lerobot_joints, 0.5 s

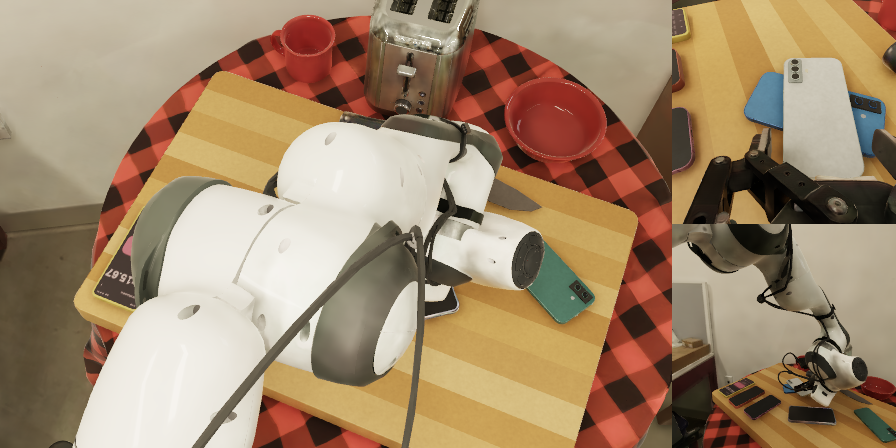R joints 5 57 -11 -95 87 122 37, 658 101 76, 24 76 -61, 95 -31 -2, 88. Camera 98 -146 1146, 43 21 -88, 44 -90 0
{"j1.pos": 4.9, "j2.pos": 57.0, "j3.pos": -11.2, "j4.pos": -95.0, "j5.pos": 87.2, "j6.pos": 122.0, "j7.pos": 36.7, "grip.pos": 99}

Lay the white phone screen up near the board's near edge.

{"j1.pos": 4.6, "j2.pos": 59.0, "j3.pos": -11.0, "j4.pos": -93.3, "j5.pos": 87.5, "j6.pos": 122.0, "j7.pos": 36.0, "grip.pos": 100}
